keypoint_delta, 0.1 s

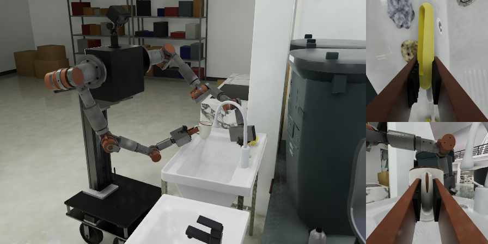R 76 696 1778, 90 -35 28, 29 -2 -96, 12. L 364 807 1719, 17 96 -20, -82 25 52, 13. Base. Camera 808, 0 34 94, 100 0 0

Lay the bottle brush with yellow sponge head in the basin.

R500500500503500488496501512 L500500501511497492490504506 B500500500
